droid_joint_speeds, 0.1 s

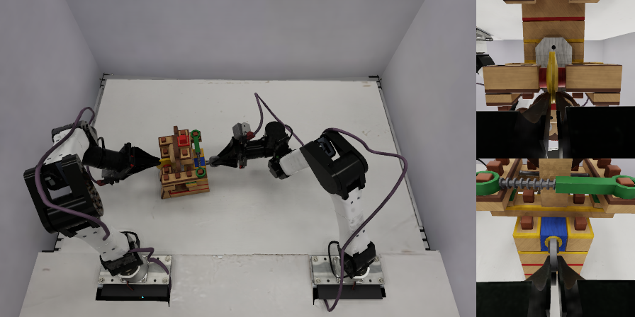R joints 32 125 57 68 -66 0, 304 80 113, -17 98 0, 98 17 3, 6. L joints 23 95 63 -71 49 -68, 272 257 162, 13 -75 -64, 99 17 0, 7. Camera -167 21 965, 49 -1 -87, 0 -100 1

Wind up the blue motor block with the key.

[-0.05, 0.21, 0.26, -0.13, -0.06, 1.69, 1.00, 0.00, 0.00, 0.00, 0.00, 0.00, 0.00, 1.00]
